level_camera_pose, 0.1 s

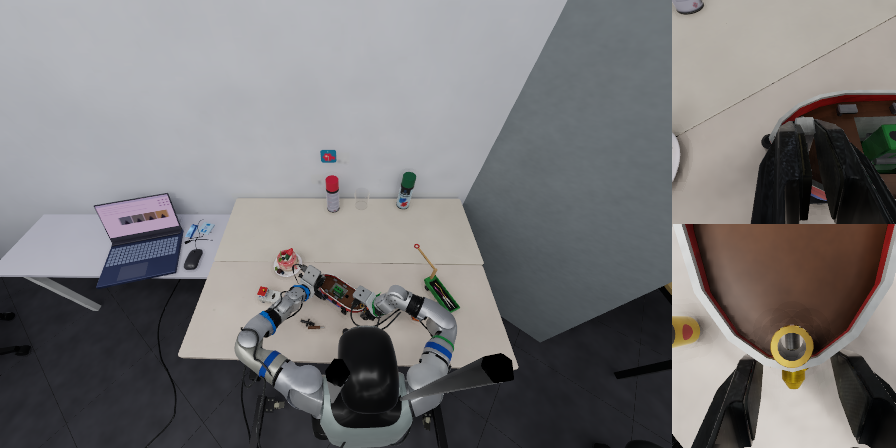R 82 955 347, -34 92 18, 59 6 80, 44. L -79 892 455, 50 50 71, 81 2 -58, 11. Camera 1008, -2 78 63, 100 3 0
R521739337466592518559506580044 L480723364550550571581502442011

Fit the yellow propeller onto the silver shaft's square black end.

R521734335464592518558507581044 L480723364550550571581502442000
